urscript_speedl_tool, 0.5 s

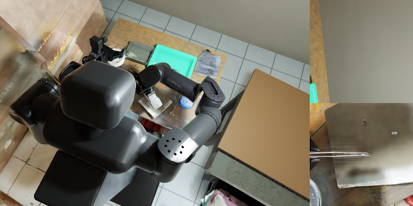R -70 1051 396, -14 97 22, -84 0 -54, 8. L -192 893 602, 53 25 81, 84 -1 -54, 107. Camera 1112, 0 96 29, 100 0 0

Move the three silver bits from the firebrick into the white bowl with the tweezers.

speedl(in_tool([-0.048, -0.031, -0.018, 0.15, 0.13, 0.64]), a=5) # right
rq_move(246) # right
speedl(in_tool([0.000, 0.000, 0.000, 0.00, 0.00, 0.00]), a=5) # left
rq_move(0) # left
